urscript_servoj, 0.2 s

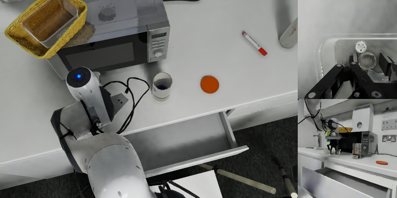R joints 8 -4 6 -136 1 132 -24, 474 113 15, -1 0 -100, -59 81 1, 41. Camera 140 -8 1050, 31 -7 -95, -22 -97 0
servoj([0.1316, -0.0624, 0.1025, -2.3824, 0.0171, 2.3089, -0.4151])
rq_move(135)

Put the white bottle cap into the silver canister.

servoj([0.1282, -0.0623, 0.0982, -2.3900, 0.0180, 2.3227, -0.4334])
rq_move(136)
